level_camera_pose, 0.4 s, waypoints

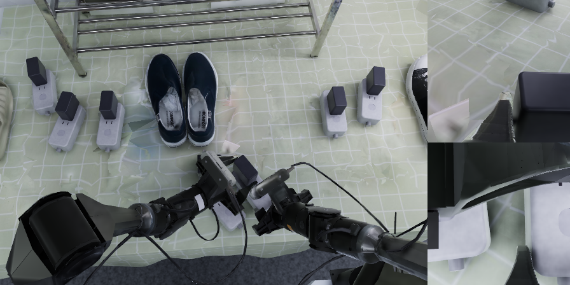R 121 825 193, -27 88 38, 82 1 57, 50. L 62 791 261, 75 38 55, 59 0 -81, 69. Camera 854, 0 92 39, 100 0 0
R530706298473588538582501557050 L516698315575538555559500419069

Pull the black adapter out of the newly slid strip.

R530706298473588539582501557040 L515698315574538555559500420015
